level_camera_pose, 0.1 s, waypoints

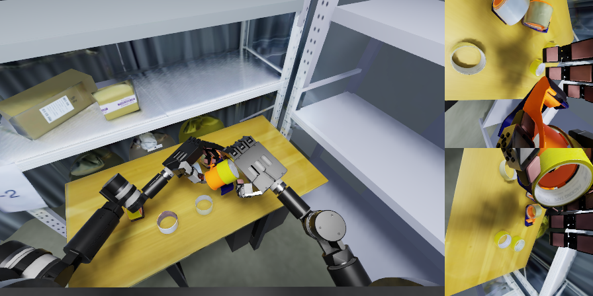R 65 644 453, -89 45 10, 10 -3 99, 63, tips -34 89 160, 1 169 193, -27 177 156, -26 195 127. L -30 700 505, 97 -13 -21, -24 -38 -89, 55, tips -36 -93 158, 5 -178 184, -30 -180 147, -34 -184 109. Base. Camera 932, 1 75 67, 100 -1 0
R516661363411545510510497599063t500500500i500500500m500500500r500500500 L493675376597487479476462411055t500500500i500500500m500500500r500500500 B500500500

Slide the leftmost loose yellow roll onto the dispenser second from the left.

R515662363412545510510498599062i501501501r500499500 L492675376597487479476462411052i500499501m502499500r499501499
